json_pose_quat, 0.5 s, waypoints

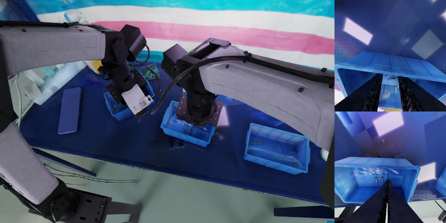R 272 9 43, 0 -1 -100, -16 -99 1, 3. L 328 221 21, 0 0 -100, -74 67 0, 34. Camera 48 -6 550, 43 19 -88, 20 -97 -11
{"right": {"position": [0.272, 0.009, 0.043], "rotation": [0.003, 0.997, -0.081, -0.001], "gripper": 0.003}, "left": {"position": [0.328, 0.221, 0.021], "rotation": [0.001, -0.404, 0.915, -0.001], "gripper": 0.034}}

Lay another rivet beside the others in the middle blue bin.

{"right": {"position": [0.270, 0.009, 0.018], "rotation": [0.005, 0.995, -0.095, -0.003], "gripper": 0.000}, "left": {"position": [0.327, 0.221, 0.013], "rotation": [-0.004, -0.404, 0.915, 0.008]}}
